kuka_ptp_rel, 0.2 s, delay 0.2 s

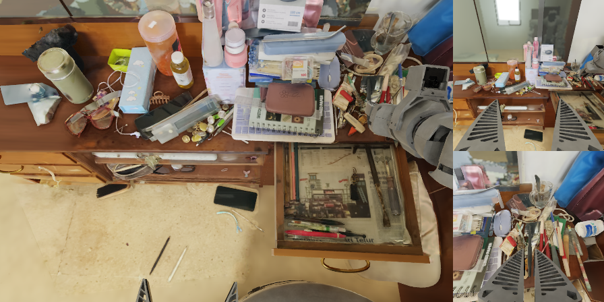R joints -19 24 3 -80 -6 -69 -22, 729 -104 141, 65 -8 -76, -13 -99 0, 19. L joints 128 -4 -8 -164 -6 17 -5, 338 266 269, 93 2 -37, 2 -100 1, 119. Camera 370 192 717, 38 7 -92, 5 -100 -5

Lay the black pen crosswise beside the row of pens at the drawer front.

R: PTP_REL {A1 0.20, A2 -2.16, A3 -1.70, A4 2.15, A5 4.27, A6 1.76, A7 -2.15}
R: GRIP(19.8)
L: GRIP(119.2)
